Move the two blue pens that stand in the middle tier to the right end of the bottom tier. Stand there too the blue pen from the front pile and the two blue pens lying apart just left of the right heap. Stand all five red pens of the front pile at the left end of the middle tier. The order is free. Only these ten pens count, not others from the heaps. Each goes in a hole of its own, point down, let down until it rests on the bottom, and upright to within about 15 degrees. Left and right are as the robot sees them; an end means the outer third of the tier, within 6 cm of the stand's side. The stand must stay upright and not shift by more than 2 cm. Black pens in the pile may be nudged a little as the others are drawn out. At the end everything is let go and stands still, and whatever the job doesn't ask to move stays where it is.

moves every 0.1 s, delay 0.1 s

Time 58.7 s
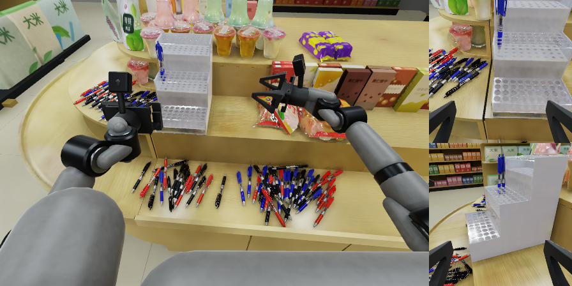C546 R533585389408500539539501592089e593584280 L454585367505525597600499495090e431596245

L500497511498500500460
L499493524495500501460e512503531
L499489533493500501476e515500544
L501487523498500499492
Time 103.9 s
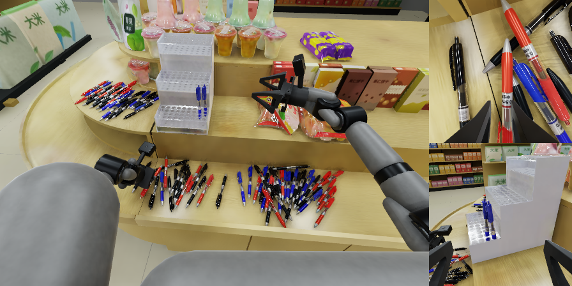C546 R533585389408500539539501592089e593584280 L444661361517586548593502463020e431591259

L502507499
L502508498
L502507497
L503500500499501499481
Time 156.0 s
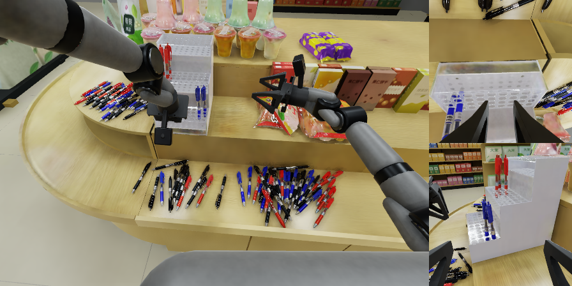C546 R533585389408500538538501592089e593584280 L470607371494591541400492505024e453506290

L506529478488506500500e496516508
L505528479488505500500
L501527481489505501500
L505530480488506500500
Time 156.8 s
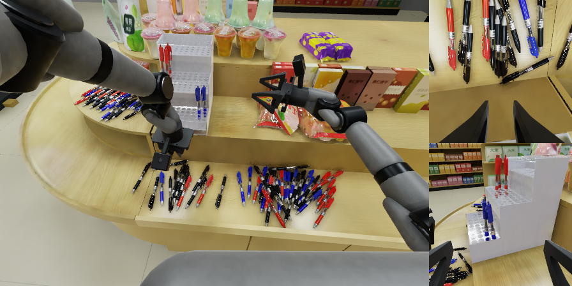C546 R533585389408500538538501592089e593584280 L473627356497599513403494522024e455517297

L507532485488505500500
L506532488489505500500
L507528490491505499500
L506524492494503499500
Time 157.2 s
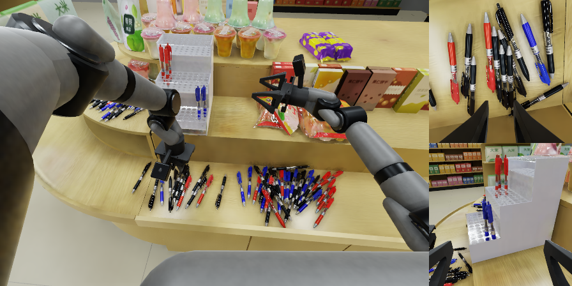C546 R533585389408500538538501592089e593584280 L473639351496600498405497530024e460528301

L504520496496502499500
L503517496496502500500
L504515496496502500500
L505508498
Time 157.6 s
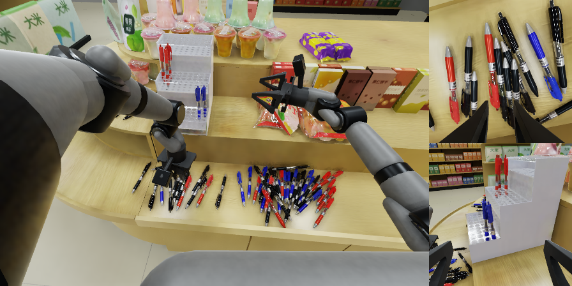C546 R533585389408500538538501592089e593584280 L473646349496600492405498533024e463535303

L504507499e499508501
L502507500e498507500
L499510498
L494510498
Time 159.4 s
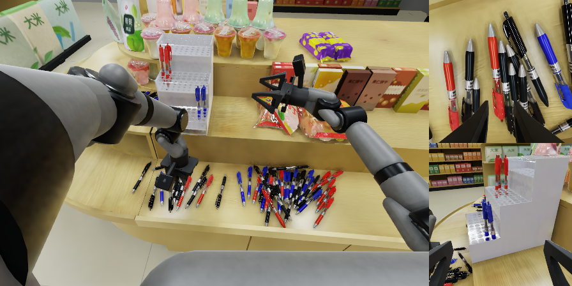C546 R533585389408500538538501592089e593584280 L474652349496599490406500533021e465541304

L503513497501495500500
L503514497501495499500
L503513497500495499500
L501508499501496500500
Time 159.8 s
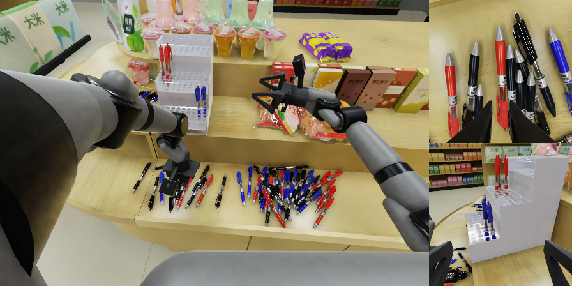C546 R533585389408500538538501592089e593584280 L476656347498600490404501527017e464543304

L500507500
L501507499
L500509499500498501500
L500509500
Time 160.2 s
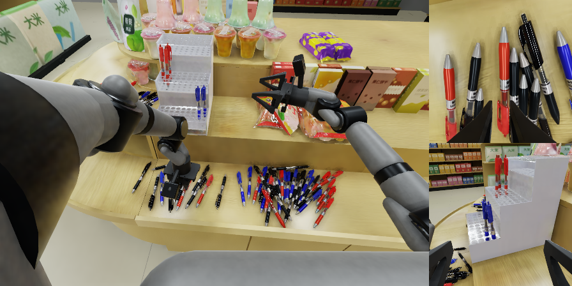C546 R533585389408500538538501592089e593584280 L476659347498600491403500525017e464545304

L501507500
L502506500
L500504501
L500502502
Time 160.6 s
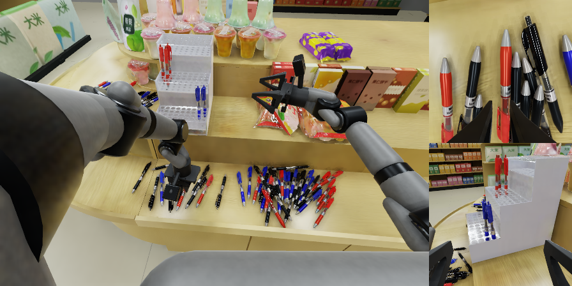C546 R533585389408500538538501592089e593584280 L476661347498600491403500524017e465547304

L500501502
L500501502
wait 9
L499502500
L500503500
L500505499
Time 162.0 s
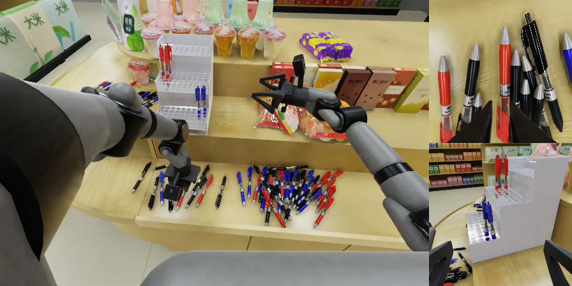C546 R533585389408500538538501592089e593584280 L476661347498600491403500524017e466547304

L500507499
L501508499
L502508499
L502506499
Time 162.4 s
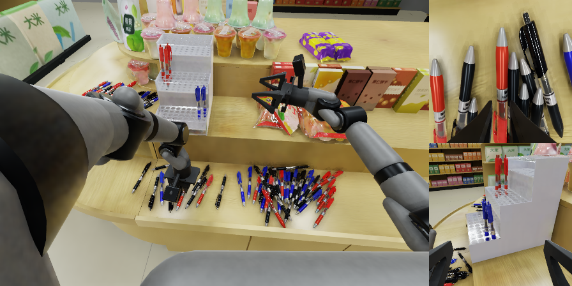C546 R533585389408500538538501592089e593584280 L475663348496600492403498524017e467549304

L503508498
L502510496
L503511493
L504511491
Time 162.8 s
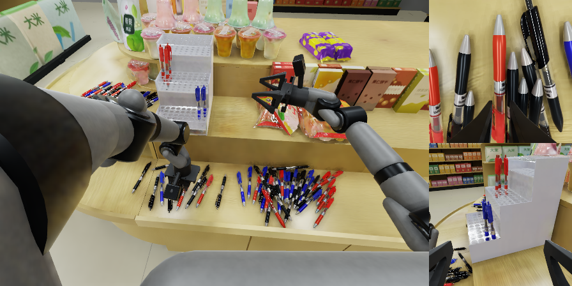C546 R533585389408500538538501592089e593584280 L475663350496600494403498524017e468550304

L504511490498500498483
L504511490498500498483
L507511489497500497500
L507510488497500498500
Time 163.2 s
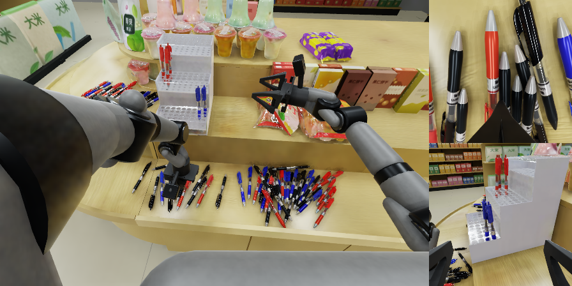C546 R533585389408500538538501592089e593584280 L475664351496600494403498524000e468551304

L506509488497500498500
L506508489497500498500
L505508489497500498500
L505508489497500498500
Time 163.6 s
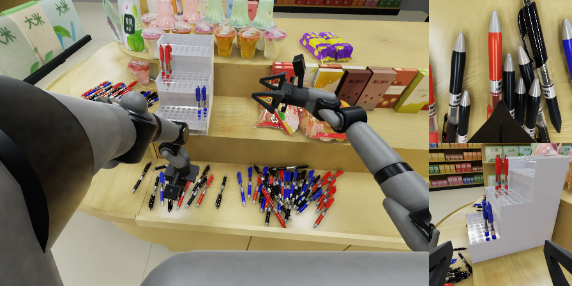C546 R533585389408500538538501592089e593584280 L475664351496600494403498524000e468551304

L505508489497500498500
L505508489497500498500
L505508489497500498500
L505508489498500498500
L505508490
L506508489497500498500
L506508489497500498500
L505508489497500499500
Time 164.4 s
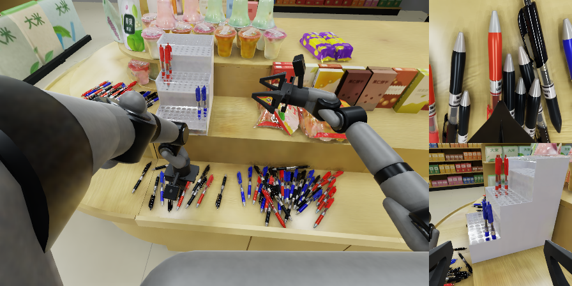C546 R533585389408500538538501592089e593584280 L475664351497600494403498524000e468551304

L505508489497500499500
L506508490497500498500
L505508490497500498500
L506508489497500498500
L505508489
L506508490
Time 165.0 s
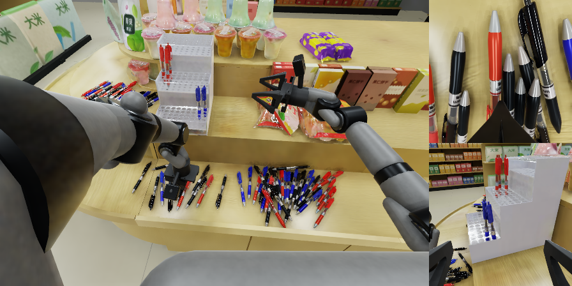C546 R533585389408500538538501592089e593584280 L475664351497600494403498523000e468551304

L506508489497500499516
L505508489498500499516
L506508489498500498514
L508508488497500497500
L507508489497500498500
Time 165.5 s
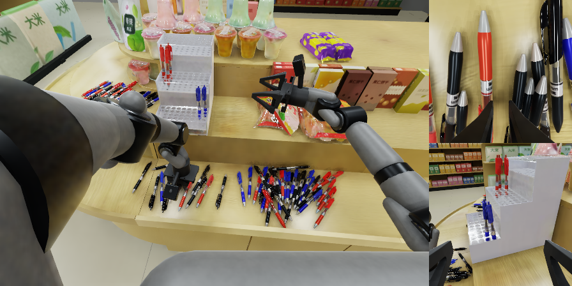C546 R533585389408500538538501592089e593584280 L474664351496600495403497524015e468551304

L506508489497500498500
L506508489497500498500
L507505489497500498500
L507502489497500498500
L506493490497500498509
L501484493498500499509
L495476499499500500505
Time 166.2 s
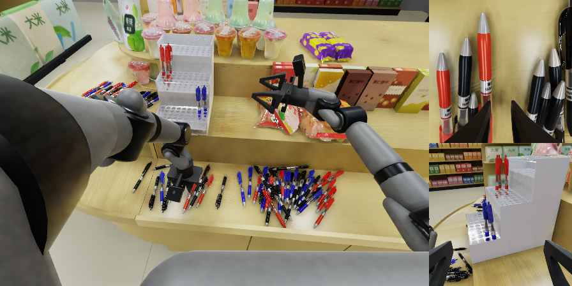C546 R533585389408500538538501592089e593584280 L478663348499600492403501525022e467549304

L490471505
L492477503
L495486499
L496494497
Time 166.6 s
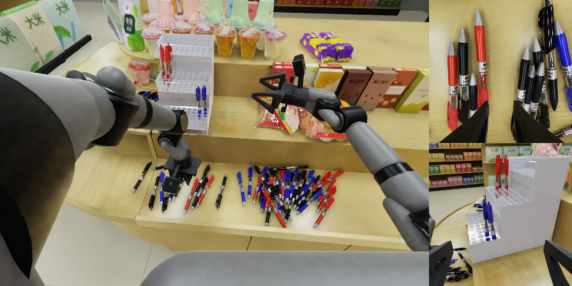C546 R533585389408500538538501592089e593584280 L477653350498600493403500525024e464542304

L497499496
L498500496
L498500496
L498501496
L498501496
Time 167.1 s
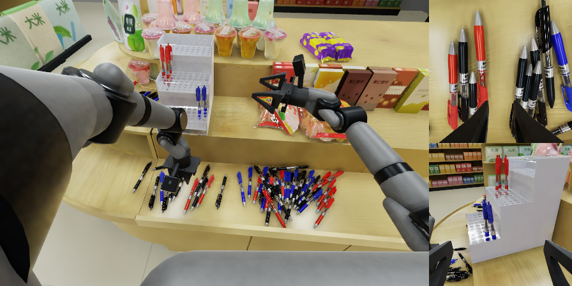C546 R533585389408500538538501592089e593584280 L477652349498600493403500525024e463541304

L498501497
L499501498
hold
hold
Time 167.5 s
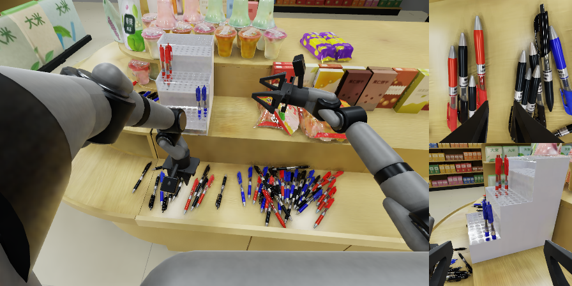C546 R533585389408500538538501592089e593584280 L476653349498600492403500524024e463540304

hold
L503500498
L506500496500501500500
L508500497500502500500
L508500498501502500500
L507500499501502500500
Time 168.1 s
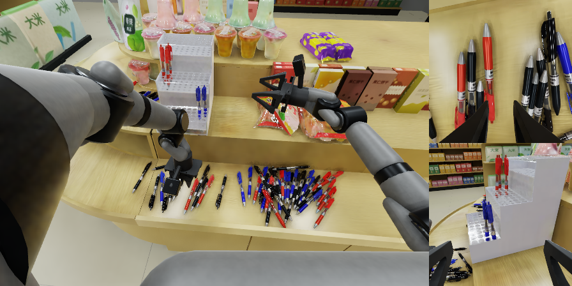C546 R533585389408500538538501592089e593584280 L478652346498600490403501526024e463540304

L508500499501502500500
L504500501
L507500500
L507501500501502500500
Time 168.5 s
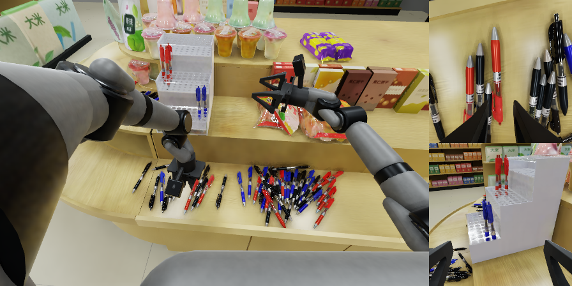C546 R533585389408500538538501592089e593584280 L481652345498600490404501528024e463539304

L506501501
L503501502
L502501502
L501501503
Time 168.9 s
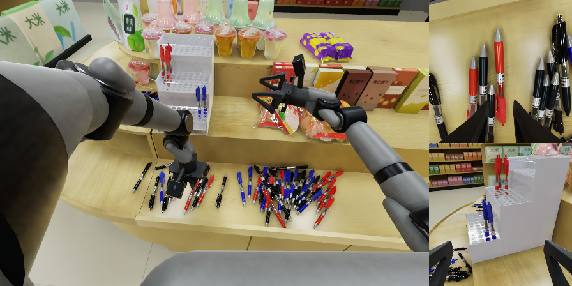C546 R533585389408500538538501592089e593584280 L482652344498599490404501529024e463539304

L501501503
L501501503
L500500503
L500500502
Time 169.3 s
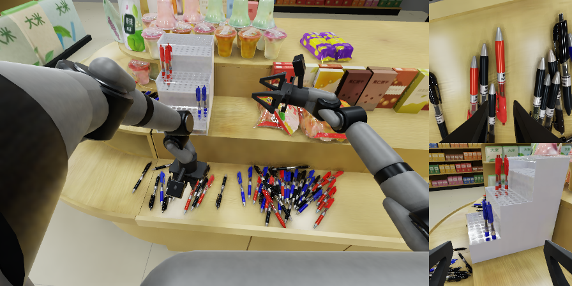C546 R533585389408500538538501592089e593584280 L482652345498600491404501529024e463539304

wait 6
L500504500500499500495
L499507500500498500495
L498512500500497500500
L497516498500496500500
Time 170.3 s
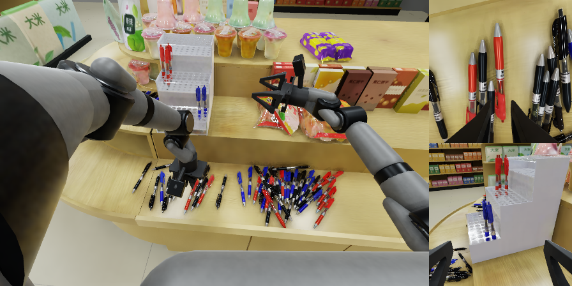C546 R533585389408500538538501592089e593584280 L481653346498600492404500528019e463539304

L498515497499497500500
L500512498
L501510499
L501510498500499500500
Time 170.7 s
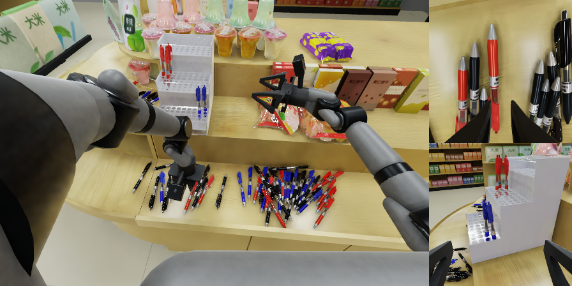C546 R533585389408500538538501592089e593584280 L480657346497600492403499526019e464543304

L501509498
L501508499
L501507499
L501505499
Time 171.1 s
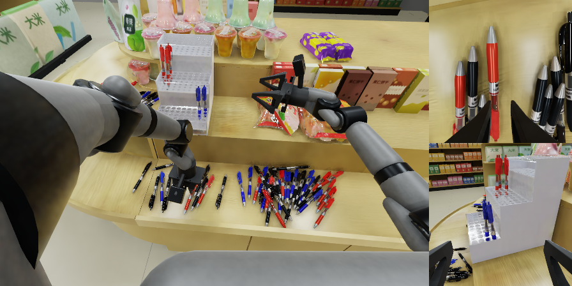C546 R533585389408500538538501592089e593584280 L480660345497600492403499525019e464545304

L501503499
L501502500
L501502500
L501502500
L501502499
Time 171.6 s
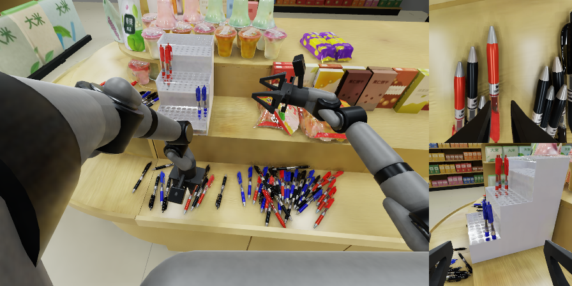C546 R533585389408500538538501592089e593584280 L480660345497600492403499525019e464545304

L501502499
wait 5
L501502500
L501504499
L502506499
L501508500
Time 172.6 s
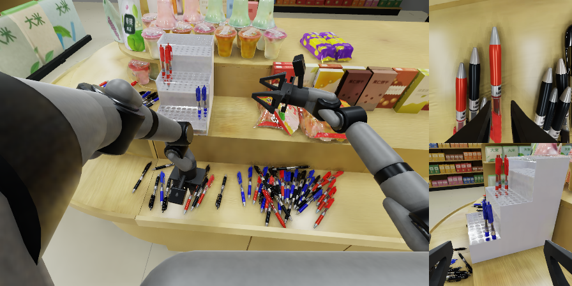C546 R533585389408500538538501592089e593584280 L480662345497600492403499525019e465546304

L501509500
L501507499
L501507500
L500507501
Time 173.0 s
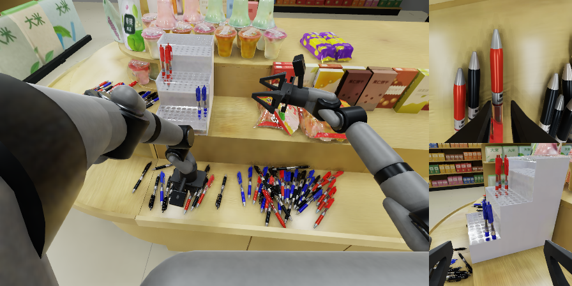C546 R533585389408500538538501592089e593584280 L481664345497600491403499525019e466548304

L500506500
L500505500
L500503501500499500481
L500502501500499500481
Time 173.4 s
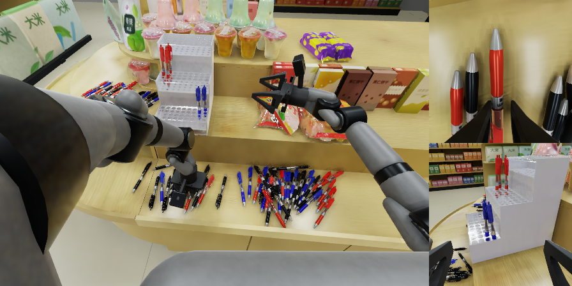C546 R533585389408500538538501592089e593584280 L481666345497600491403499525014e467550304

L500501500500500500493
L500501499500500500492
L500501499499500500492
hold
